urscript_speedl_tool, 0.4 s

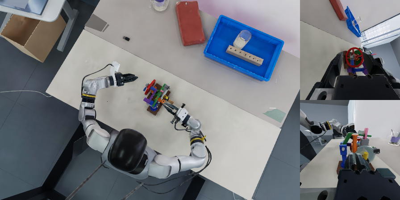R 76 1360 214, -82 1 57, 57 0 82, 5. L -78 1350 359, 93 26 26, 35 -84 -42, 49. Camera 1468, 0 98 17, 100 0 0

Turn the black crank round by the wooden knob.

speedl(in_tool([0.004, 0.003, -0.024, 0.02, 0.00, 0.01]), a=5) # right
rq_move(112) # right
speedl(in_tool([0.000, 0.000, 0.000, 0.00, 0.00, 0.00]), a=5) # left
rq_move(101) # left
